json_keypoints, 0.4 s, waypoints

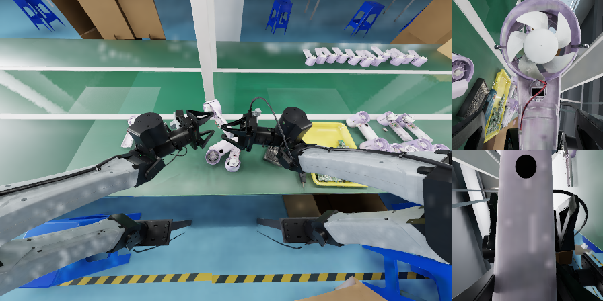R 287 4 215, 15 99 -2, -16 1 -99, 40. L 332 57 199, 61 -77 -15, 20 -3 98, 76. Camera 51 12 545, 46 -2 -89, -1 -100 2
{"right": {"points": [268.8, -114.4, 217.2, 291.8, 4.0, 244.8, 282.4, 4.4, 185.3]}, "left": {"points": [258.0, 150.1, 217.1, 341.2, 55.6, 246.2, 322.2, 58.6, 152.2]}}

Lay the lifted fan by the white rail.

{"right": {"points": [268.8, -114.4, 217.1, 291.4, 4.0, 242.6, 282.7, 4.4, 187.5]}, "left": {"points": [290.8, 122.1, 221.6, 369.8, 24.8, 253.6, 351.7, 26.8, 158.8]}}
